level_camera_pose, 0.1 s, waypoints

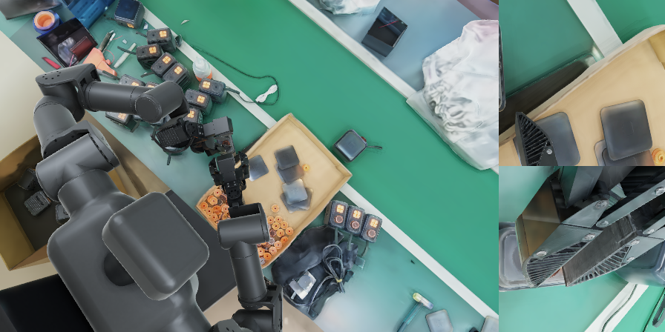R -72 1127 200, -18 71 68, 97 0 25, 80. L -78 1079 235, 47 88 9, 18 0 -98, 24. Camera 1209, 0 99 15, 100 0 0
R482782300482571568597500525080 L481770309547588509518500402024

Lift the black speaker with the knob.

R482783302482571568597500526080 L480772308547588508518500402012
